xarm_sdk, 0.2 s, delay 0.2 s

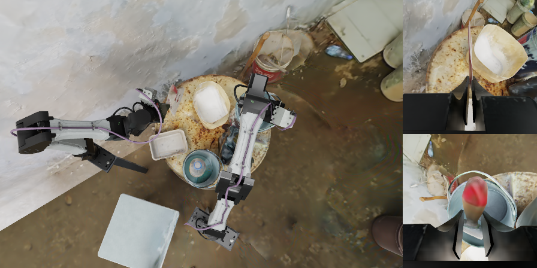R 501 -258 284, 42 -56 -72, -91 -19 -38, 28. L 330 110 225, 93 -6 -35, 6 -95 32, 4. Camera 113 -195 1194, 19 12 -98, 51 -86 -1
right.set_servo_cartesian([500.8, -258.1, 283.6, -152.0, -35.6, -95.5])
right.set_gripper_position(270)
left.set_servo_cartesian([330.1, 110.1, 224.5, 137.7, -61.6, 42.3])
left.set_gripper_position(37)

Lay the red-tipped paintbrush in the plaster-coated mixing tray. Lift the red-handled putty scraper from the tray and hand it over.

right.set_servo_cartesian([498.8, -257.1, 297.0, -150.5, -38.1, -94.7])
right.set_gripper_position(0)
left.set_servo_cartesian([421.7, 131.9, 259.3, 113.8, -29.5, 60.0])
left.set_gripper_position(0)
